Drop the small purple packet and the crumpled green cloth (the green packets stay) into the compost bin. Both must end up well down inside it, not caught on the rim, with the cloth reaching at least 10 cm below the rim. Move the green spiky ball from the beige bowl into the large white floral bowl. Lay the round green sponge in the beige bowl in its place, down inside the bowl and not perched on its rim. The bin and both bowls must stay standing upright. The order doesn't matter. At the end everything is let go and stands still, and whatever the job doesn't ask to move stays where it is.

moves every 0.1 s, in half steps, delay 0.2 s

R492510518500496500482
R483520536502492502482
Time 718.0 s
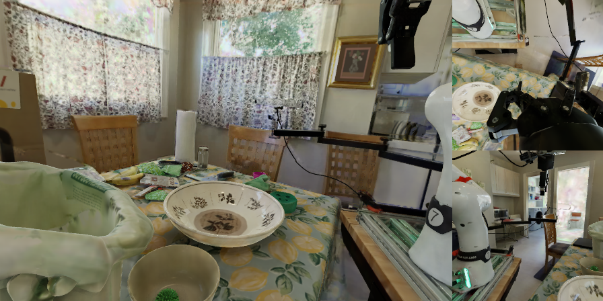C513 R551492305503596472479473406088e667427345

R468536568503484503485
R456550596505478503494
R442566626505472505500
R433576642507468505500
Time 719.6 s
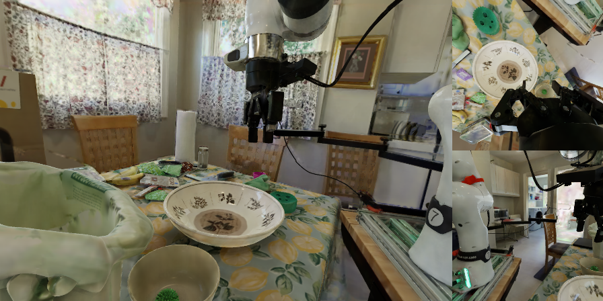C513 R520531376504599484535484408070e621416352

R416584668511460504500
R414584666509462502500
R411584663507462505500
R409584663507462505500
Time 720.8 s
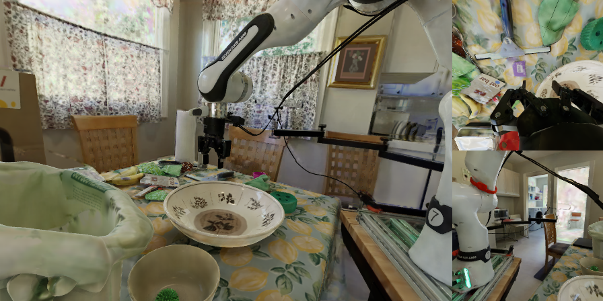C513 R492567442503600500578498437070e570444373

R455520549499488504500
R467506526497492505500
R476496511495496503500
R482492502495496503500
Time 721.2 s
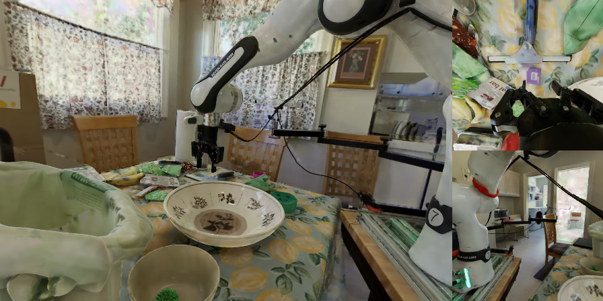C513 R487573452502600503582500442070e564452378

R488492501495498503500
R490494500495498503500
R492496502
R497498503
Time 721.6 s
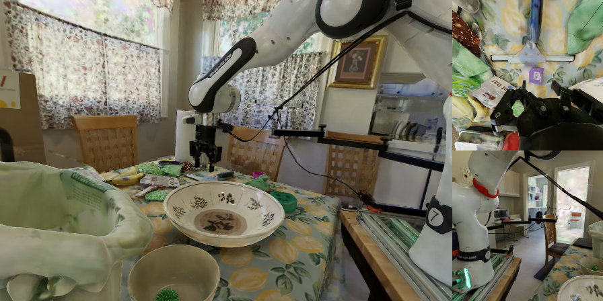C513 R485573452501600502582500443070e564454379

hold
hold
hold
hold
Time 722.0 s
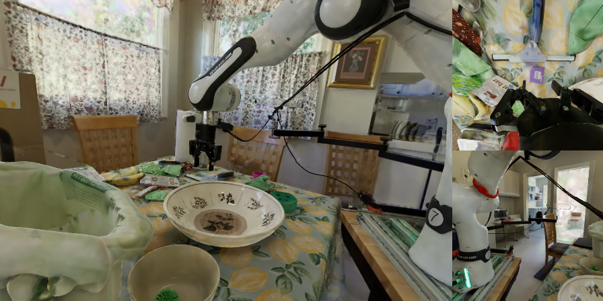C513 R485572452500600500583500444070e564454380

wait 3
R502524498
R503548493
R504582491
R504604491
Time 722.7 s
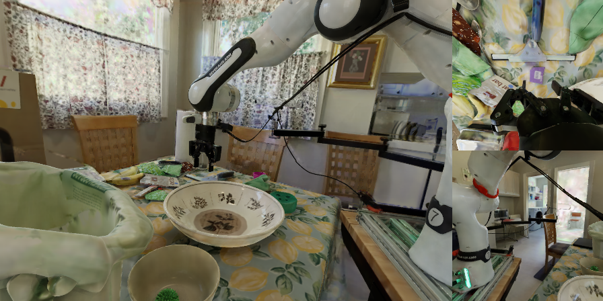C513 R485574452501600499583499444070e563456381

R503600495
R502586500
R501564504
R495548507
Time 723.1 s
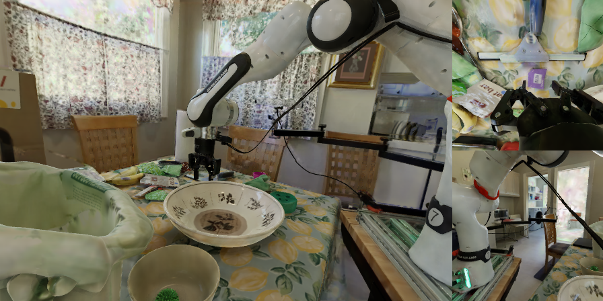C513 R486588449502600499583498444070e561461382

R493526508
R492514508
R500500500500500500500
hold
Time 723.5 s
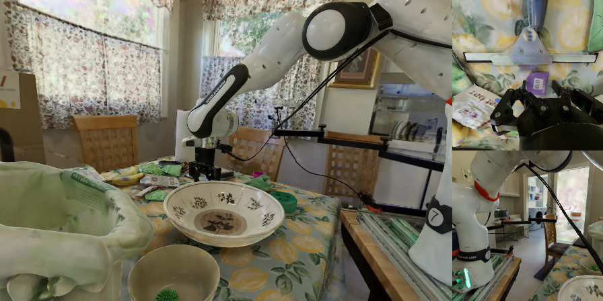C513 R486593449502600499582498443070e560464383

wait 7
R497494503
R493490508503500503500
R493492508
R497498505
R499498504500500502460
R499498504500500502460
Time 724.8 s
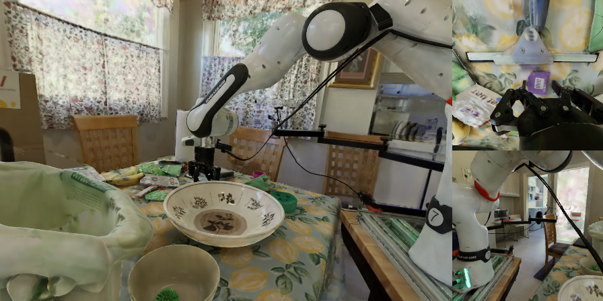C513 R486593450501600499582499443070e560464383

R499498504500500502460
R498500502500500502460
R502502500500500500460
R502502500500500500460
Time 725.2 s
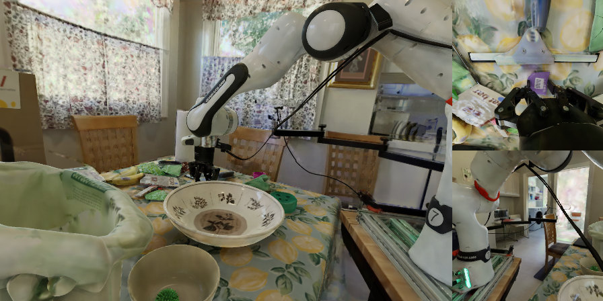C513 R485592450501600500582499443049e560464383

R502502500500500500460
R502504500500500500460
hold
hold
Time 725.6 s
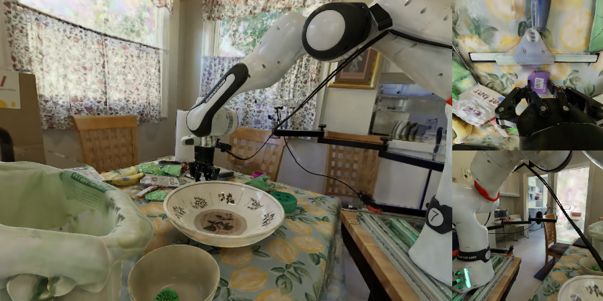C513 R485592450501600500582499443047e560464383

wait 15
R502486498
R501470496
R498454492
R497436488
R492412471
R488396454
R478378421
R469368394
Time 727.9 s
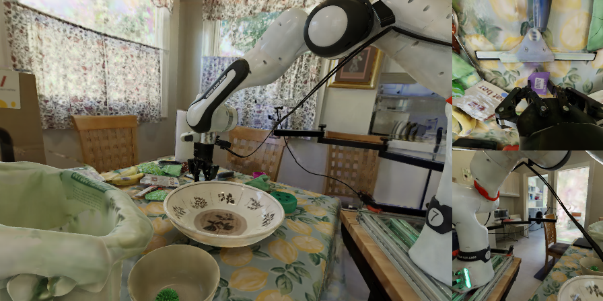C513 R483586449499600499583500444047e561460381

R463362371
R460362357501504496490
R464364354503504495490
R466368354503506495490
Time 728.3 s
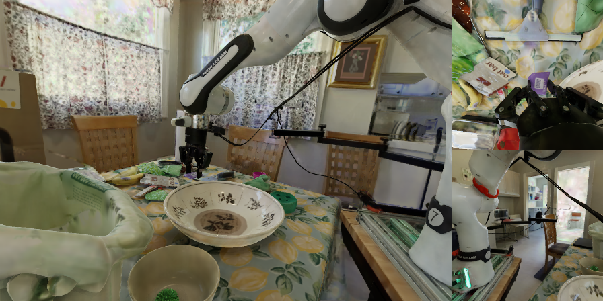C513 R475570434499600499584500445047e563451374

R468372355503506495490
R469376357501506496490
R469378359502506498490
R467380360503506497490
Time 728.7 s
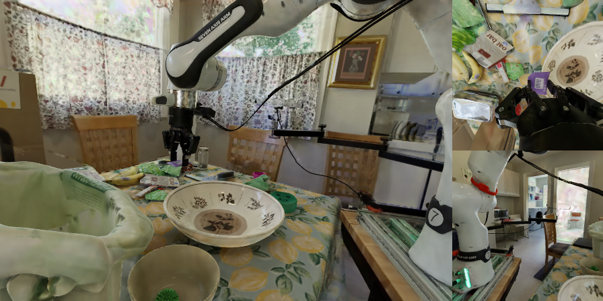C513 R466554411499600499584500446047e566443364

R465382360503508497490
R461384359503508497490
R459386360503508497490
R457388362505506497490
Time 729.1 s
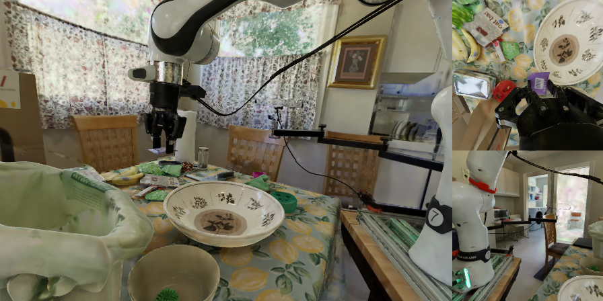C513 R459539389499600498584500446047e569438357

R457390360505506497490
R456392358505506497490
R458396356505508497490
R460400355505508497490
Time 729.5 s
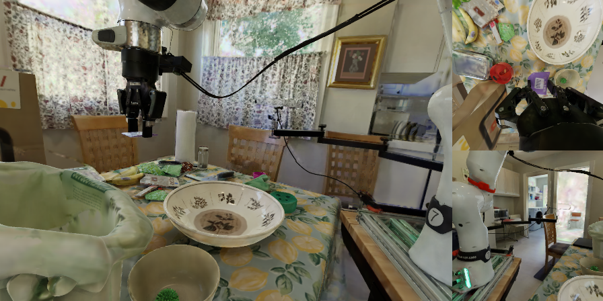C513 R453526366499600498584500446047e570437350

R461410351505508497490
R463420349505508497490
R469438343508508498490
R476450337508508498490
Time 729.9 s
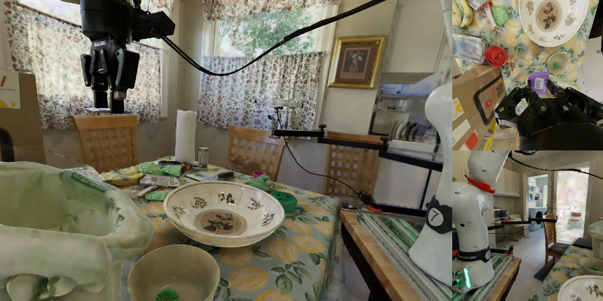C513 R448512342500600497584498446047e568439344

R491478348508506498490
R502498362508506498490
R513534393508506498490
R521558418508508498490
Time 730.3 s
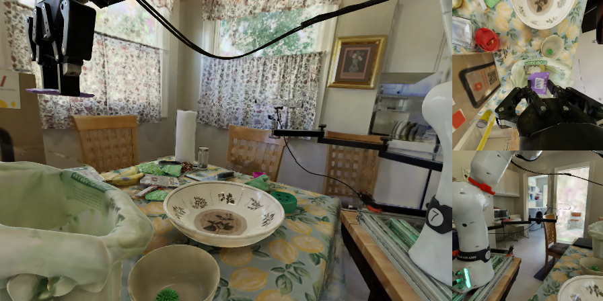C513 R447509318500600497584498446047e565442337

R515584448506508501490
R514600470507508503490
R512590489505506503490
R510574498505506503490
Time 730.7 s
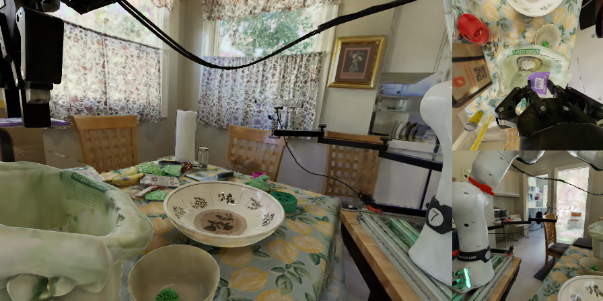C513 R449521306502600498584497446047e565444333

R506536501505506503490
R504508501505506503490
R502490500505506503529
R502484500505506503529
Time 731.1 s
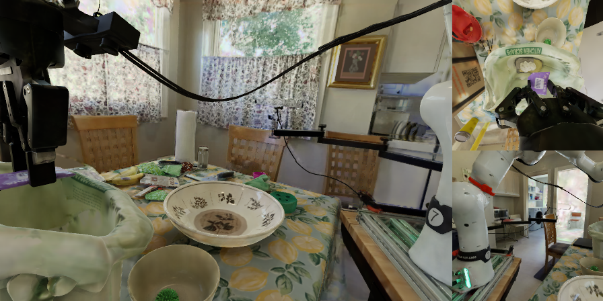C513 R450532306502600498584497446047e564444333

R502482500505506503529
R502484500505504503522
R502486500505504503513
R504492501502502502505
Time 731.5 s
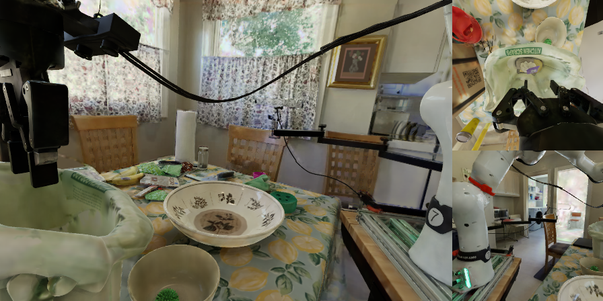C513 R450531306501600499583499444071e565444332

R503498503
R503502505
R501504506
R500504502
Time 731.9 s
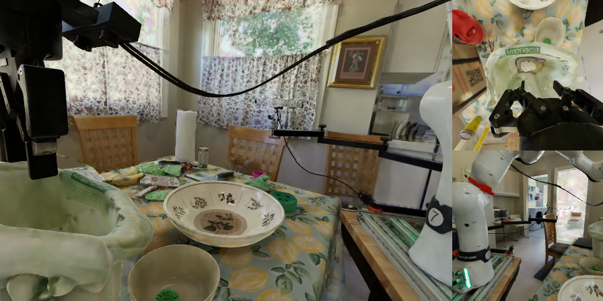C513 R450530306500600500582500443076e565443332

hold
hold
hold
hold
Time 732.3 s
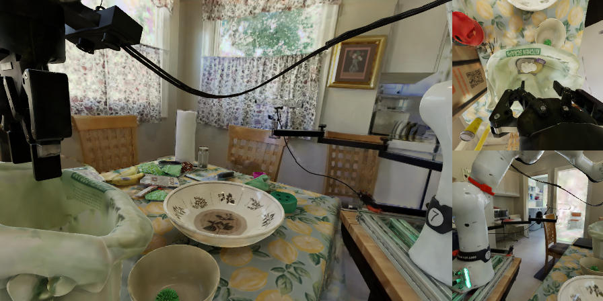C513 R450530306500600500582500443076e566443332

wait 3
R500480500
R500462500
R515448511498506498500
R532440524495510497500
R568444547493516495500
R599450566491520496500
R633468585489524494500
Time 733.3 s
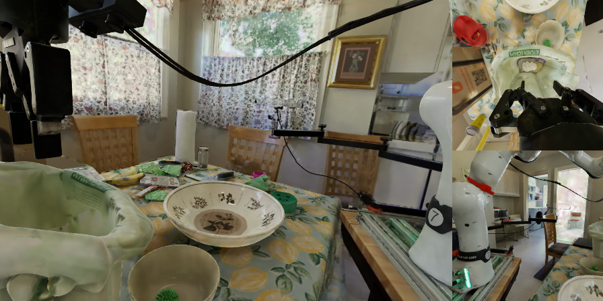C513 R451523308499600500581501441076e570438334

R653482597487528497500
R653512589485532497480
R648536576485534499480
R624574552484538500483
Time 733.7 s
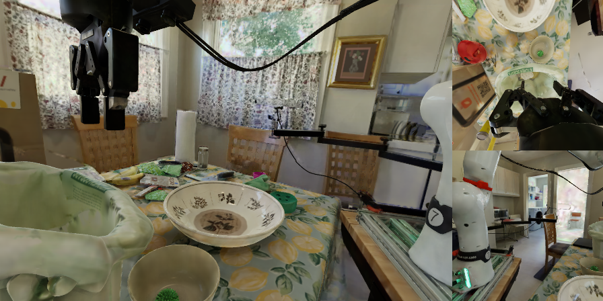C513 R468519322500600495573496432073e583428339

R603604533484542500492
R574636512481546498500
R551656501481550498500
R529652492483546498500
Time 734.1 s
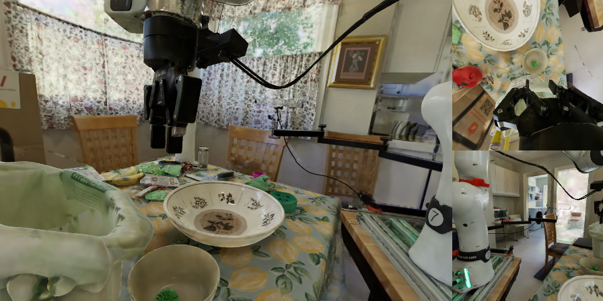C513 R483532330499599487559490420056e593422343

R512642489485542499500
R497612486489532498500
R488588484491526498500
R484552485494518499500
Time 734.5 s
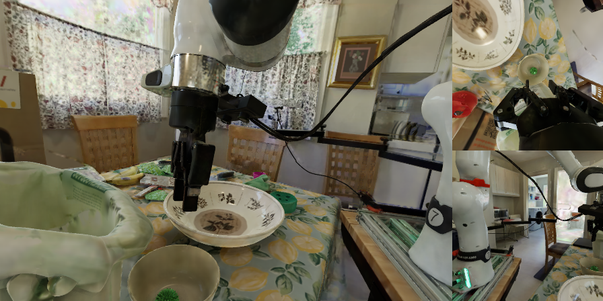C513 R489553329496598480541483410056e590423343

R483526487496510499500
R485508489496506499500
R485500489
R485500489
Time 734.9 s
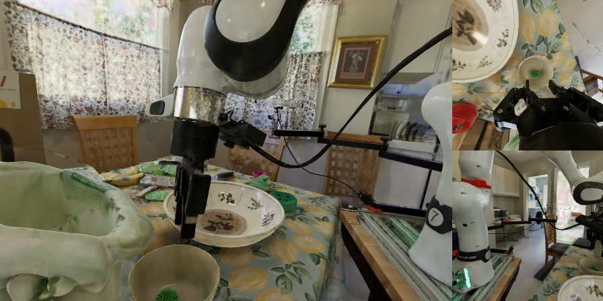C513 R489560329495598479535482408056e586425342

R486500491
R486500493
R489502494
R491504496
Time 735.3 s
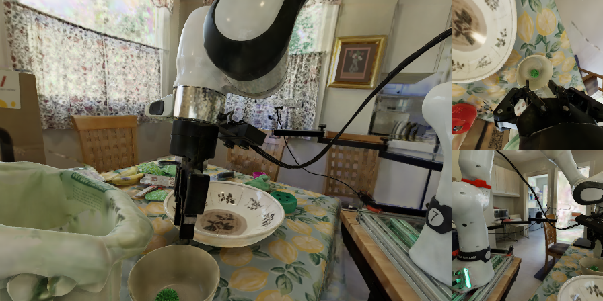C513 R488559328495597478534481408056e586426342

R495504497
hold
hold
hold
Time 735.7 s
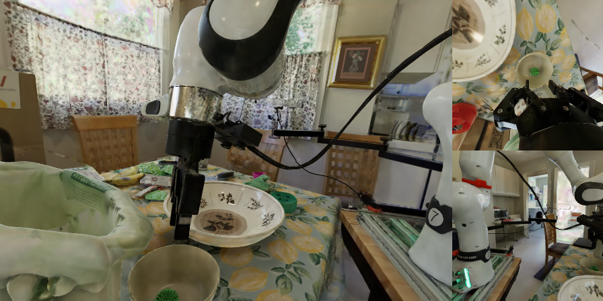C513 R486560327495597477534481408056e585426343

R504498499
R504498501
R504498501
R504498501
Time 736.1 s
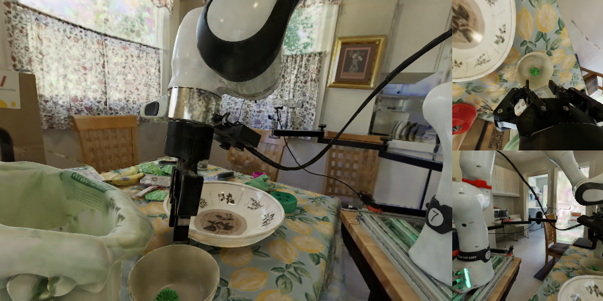C513 R486560327495597477534480408056e584426343

R502496502
R502496502
hold
R501522494
R499546488
R497582478498500502500
R492612471
R488618474
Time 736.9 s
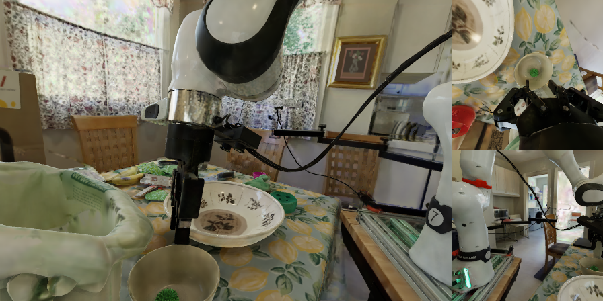C513 R487563326496597476533479408056e582428342

R487610480499498504500
R483590487499498506500
R479572490499498506500
R480562492501496506500
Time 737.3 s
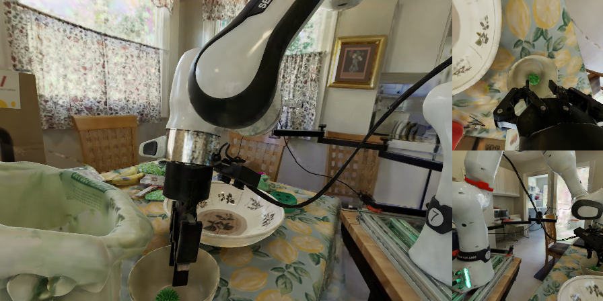C513 R488578321496597475532478408056e574434340

R481558490501496506500
R482544494501496506500
R485530497501496506500
R486518501501496506460
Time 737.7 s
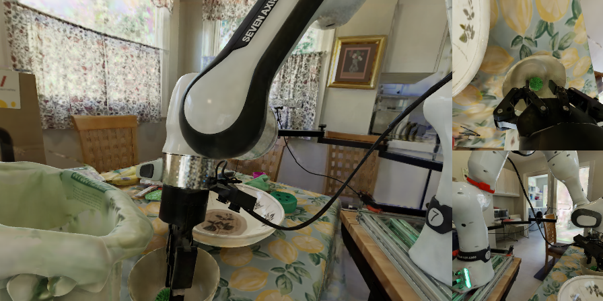C513 R487585320496597475532477408056e569438340

R488510503501496506460
R491508504501496506460
R493510504501496506460
R495510503501498506465
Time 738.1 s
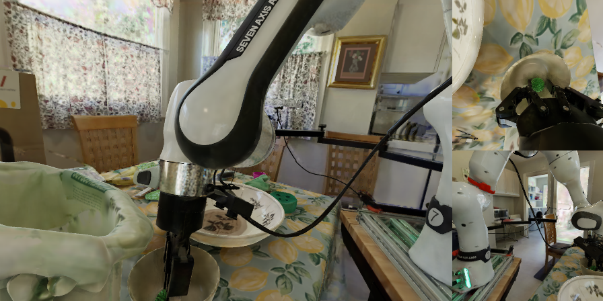C513 R486587320496597475532477408035e568439340

R497508503501498504470
R498506502500500502470
R500504502502500500470
R500504502
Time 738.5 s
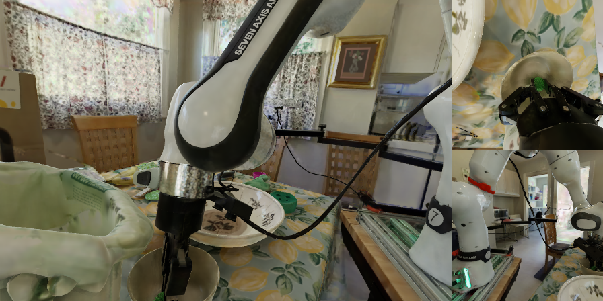C513 R485587320494597475534478408030e567440340

R500504502
R502504502
R502504502
R502504502
R502504502
R502504502
R502504502
R502504502
R502504502
R502504502
R502504502
R502504502
R502504502
R502504502
R502504502
R502504502
R503488503
R503474505
R504454509
R506436511
R509414512
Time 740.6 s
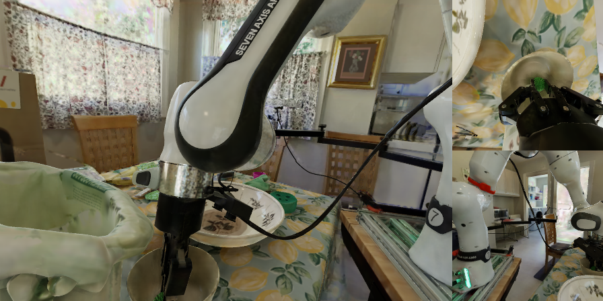C513 R485587320494597476534479408030e568439340

R514398509
R525396519499502496490
R533402530501504496490
R545406558505506493490
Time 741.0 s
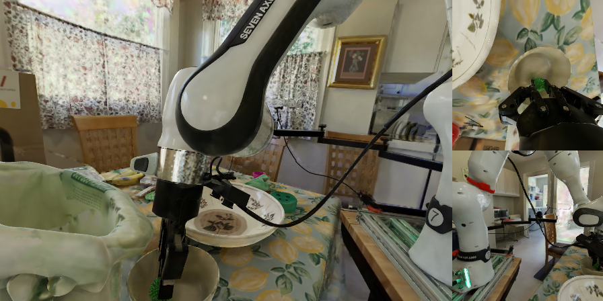C513 R483579323493597477534481408030e571436341

R553410581507508492490
R564414613510512492490
R570416634512514491490
R578434649512514489490
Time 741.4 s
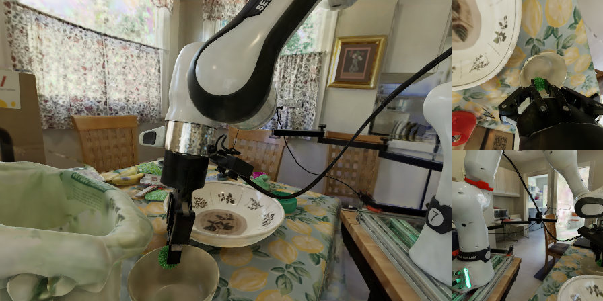C513 R485571334493598482531485406030e578431343

R581452654510514490490
R580482657508512492490
R577508655508512492490
R571530646507508492490
